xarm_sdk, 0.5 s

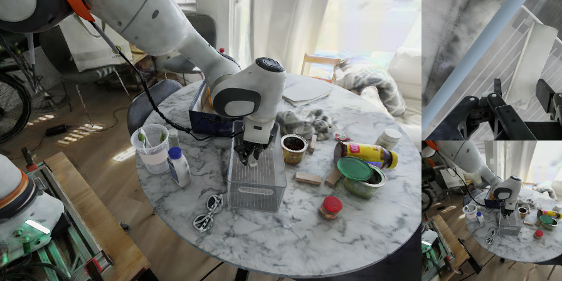R 575 -316 21, 1 8 -100, 96 -28 -2, 46. Camera 154 -572 571, 50 53 -69, 69 -72 -5
arm.set_servo_cartesian([575.1, -316.0, 21.1, -179.1, -4.6, 73.9])
arm.set_gripper_position(444)

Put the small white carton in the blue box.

arm.set_servo_cartesian([577.2, -315.8, 19.9, -179.1, -5.2, 74.1])
arm.set_gripper_position(53)
